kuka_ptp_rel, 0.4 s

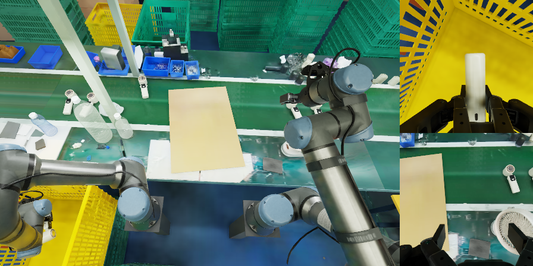R joints -72 -53 -113 -76 83 14, 371 -336 421, 49 2 -87, 2 -100 -1, 88. L joints 20 -137 -114 -19 85 81, -33 842 -170, 8 4 -100, 46 -89 0, 26. Camera -156 34 1023, 52 0 -85, 4 -100 3

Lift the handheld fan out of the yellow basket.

L: PTP_REL {A1 0.00, A2 12.73, A3 -0.24, A4 -12.48, A5 0.02, A6 0.01}
L: GRIP(0.1)
